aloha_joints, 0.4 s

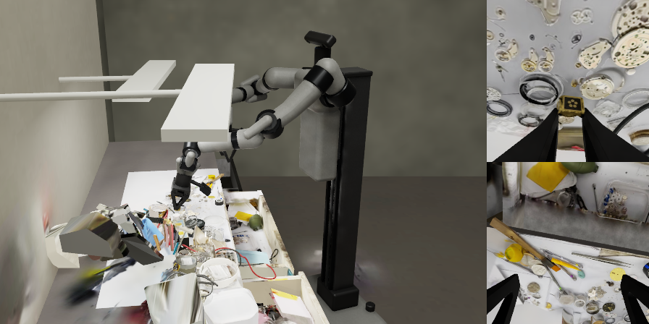R joints -3 73 -6 -141 -24 -51 -92, 304 -184 131, -1 2 -100, 2 100 2, 89. L joints -44 -7 -38 -44 -118 -58 -28, 553 -17 20, 26 -8 -96, 26 97 -1, 20. Camera 914 1700 828, -32 -88 -34, -94 34 0
[-0.769, -0.115, -0.667, -0.769, -2.061, -1.007, -0.490, 0.22, -0.048, 1.271, -0.110, -2.457, -0.420, -0.887, -1.598, 0.99]

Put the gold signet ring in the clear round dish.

[-0.744, 0.198, -0.795, -1.214, -1.552, -0.982, -0.870, 0.00, -0.048, 1.271, -0.110, -2.457, -0.420, -0.887, -1.598, 0.99]
